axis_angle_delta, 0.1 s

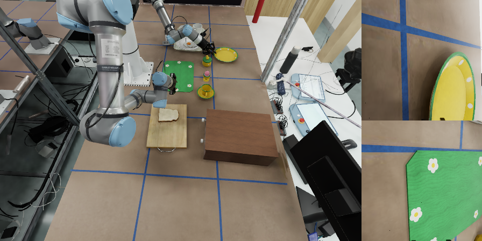R 324 -201 91, 22 63 -75, 2 76 65, 42. L 623 260 32, 77 -1 -63, 63 -2 77, 22. Camera 400 -1124 1003, -2 57 -82, 100 5 0

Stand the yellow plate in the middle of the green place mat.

right position: 0.0 0.0 0.0; gripper: 4.2
left position: 0.7 0.1 -0.3; rotation: -1.00 -0.05 0.02 0.4; gripper: 0.0
